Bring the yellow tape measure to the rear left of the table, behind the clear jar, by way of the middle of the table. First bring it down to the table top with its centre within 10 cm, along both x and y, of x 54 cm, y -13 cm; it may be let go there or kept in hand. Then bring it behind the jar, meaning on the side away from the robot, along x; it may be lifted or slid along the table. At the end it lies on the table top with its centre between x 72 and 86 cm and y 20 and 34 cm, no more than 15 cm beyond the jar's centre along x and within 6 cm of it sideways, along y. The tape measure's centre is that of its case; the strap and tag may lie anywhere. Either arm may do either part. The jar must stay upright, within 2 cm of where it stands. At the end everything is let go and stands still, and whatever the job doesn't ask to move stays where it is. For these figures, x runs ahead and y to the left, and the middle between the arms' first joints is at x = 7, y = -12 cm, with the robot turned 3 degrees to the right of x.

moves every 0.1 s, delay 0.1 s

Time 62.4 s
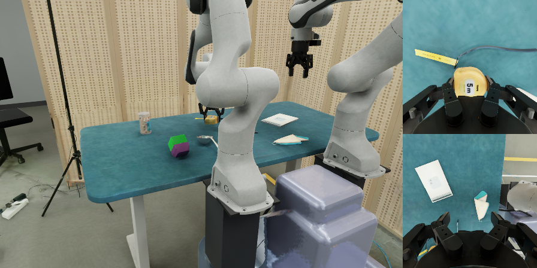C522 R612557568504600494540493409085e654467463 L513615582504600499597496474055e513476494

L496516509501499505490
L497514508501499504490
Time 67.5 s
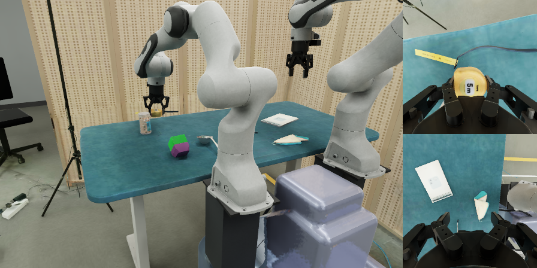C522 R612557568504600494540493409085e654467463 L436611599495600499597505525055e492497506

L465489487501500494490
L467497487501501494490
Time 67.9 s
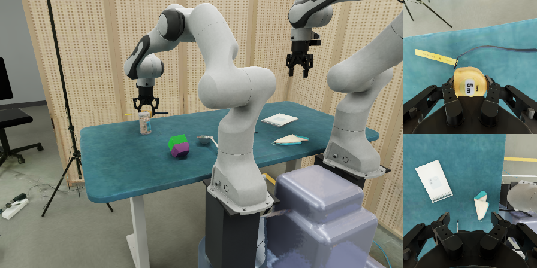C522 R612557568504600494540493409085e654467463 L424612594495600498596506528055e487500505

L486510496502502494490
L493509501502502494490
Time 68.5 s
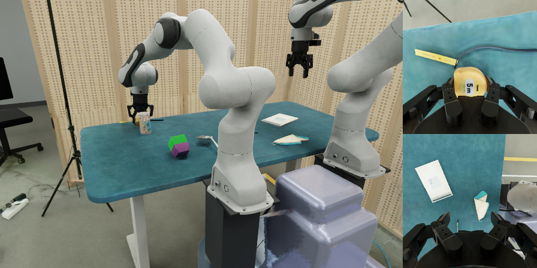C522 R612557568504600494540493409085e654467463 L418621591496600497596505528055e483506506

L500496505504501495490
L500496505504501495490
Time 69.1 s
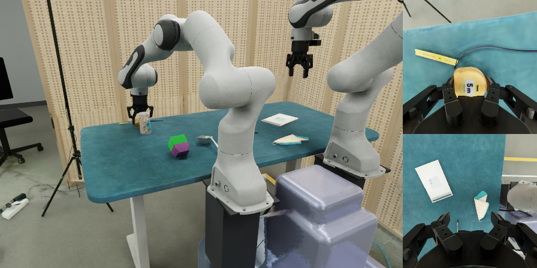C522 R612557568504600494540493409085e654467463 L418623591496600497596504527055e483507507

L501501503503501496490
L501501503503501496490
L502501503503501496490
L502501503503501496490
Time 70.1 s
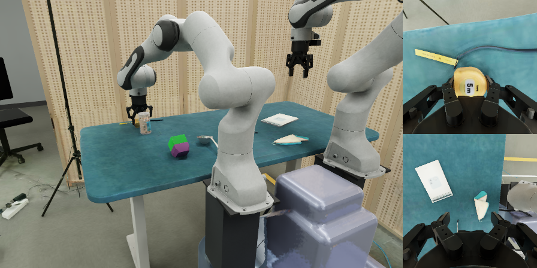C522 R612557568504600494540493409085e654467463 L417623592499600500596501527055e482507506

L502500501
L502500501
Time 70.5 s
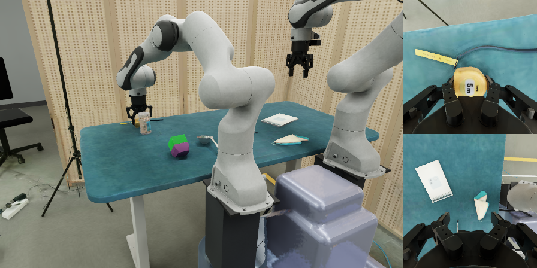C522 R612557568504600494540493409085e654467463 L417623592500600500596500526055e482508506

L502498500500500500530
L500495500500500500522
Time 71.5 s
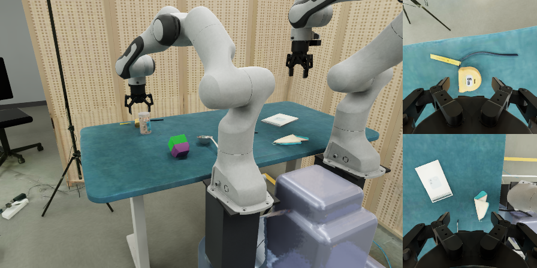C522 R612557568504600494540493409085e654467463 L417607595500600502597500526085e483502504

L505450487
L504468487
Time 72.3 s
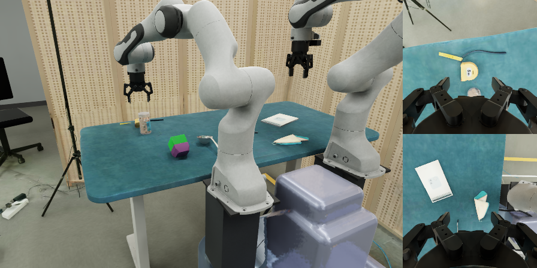C522 R612557568504600494540493409085e654467463 L417594594501600501597499526085e485496501

L503492493
L503495496
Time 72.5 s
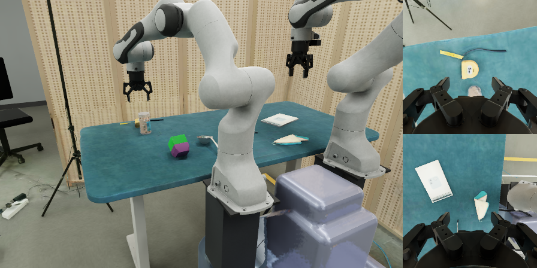C522 R612557568504600494540493409085e654467463 L417592593500600500596499526085e486495500

L503499498
L502502500
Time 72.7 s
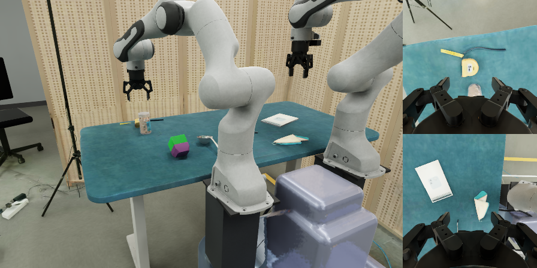C522 R612557568504600494540493409085e654467463 L418591592500600500597500526085e487494500

L500503501
L498503502
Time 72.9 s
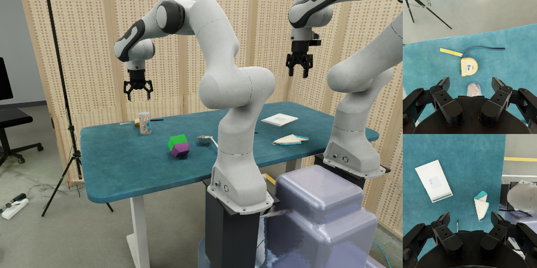C522 R612557568504600494540493409085e654467463 L418591592500600500597500526085e487493500

L497502502
L497501503
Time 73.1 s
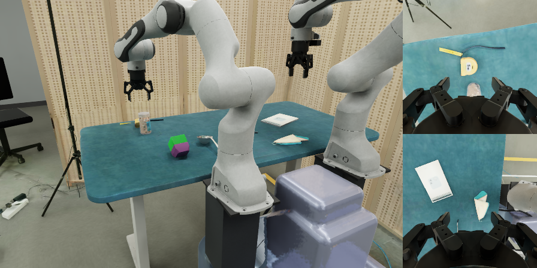C522 R612557568504600494540493409085e654467463 L418591591500600499597500526085e487493500

L498501503
L498501503
L498501503
L498501503
L498501503
L498501503
L498501503
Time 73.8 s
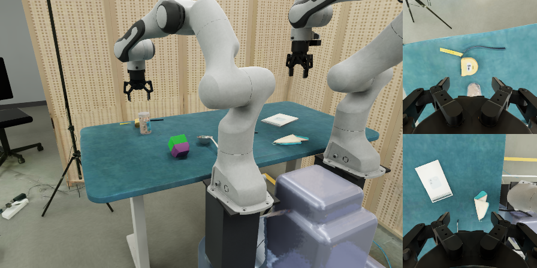C522 R612557568504600494540493409085e654467463 L418591591500600500597500526085e487493500

L499501502
L499501502
L499501502
L499501502
hold
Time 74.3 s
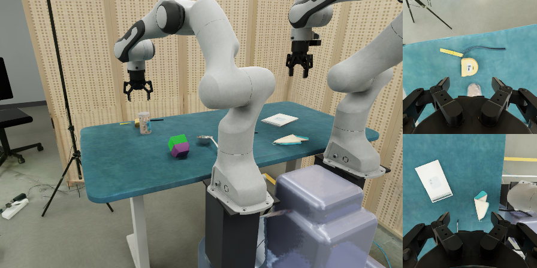C522 R612557568504600494540493409085e654467463 L418591592500600500597500526085e487493500

hold
hold
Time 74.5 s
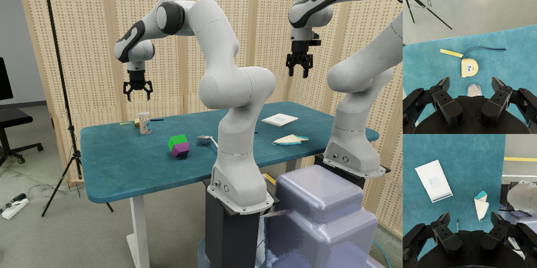C522 R612557568504600494540493409085e654467463 L418592592500600500597500526085e487494500

done
